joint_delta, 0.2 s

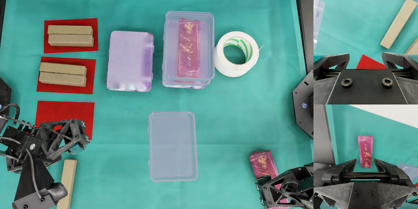R joints 45 -6 46 -1 50 -58, -184 -289 57, 0 0 -100, -25 97 0, 64. L joints -23 -13 43 -2 44 47, -117 181 108, -11 -26 -96, -38 90 -20, 57. Camera -134 10 680, 21 -3 -98, 0 -100 3

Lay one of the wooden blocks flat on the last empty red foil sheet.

R500500500500500500501 L440551451505564537495
